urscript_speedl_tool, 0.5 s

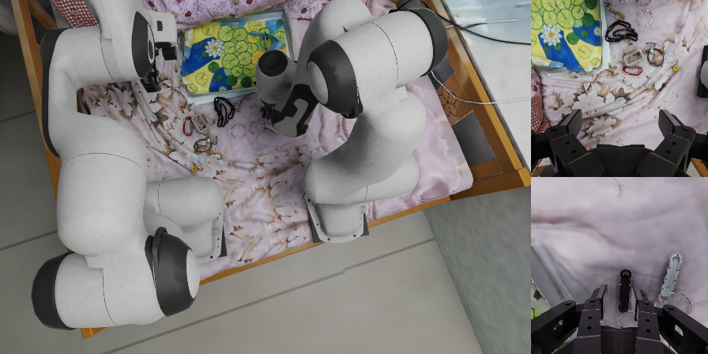R 20 1172 416, 1 100 3, -28 3 -96, 28. L -270 875 402, -2 100 -1, 12 -1 -99, 85. Camera 1214, 0 99 16, 100 0 0

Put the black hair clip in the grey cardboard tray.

speedl(in_tool([0.001, 0.000, 0.000, 0.00, 0.00, 0.01]), a=5) # right
rq_move(170) # right
speedl(in_tool([0.000, 0.000, 0.000, 0.00, 0.00, 0.00]), a=5) # left
rq_move(0) # left
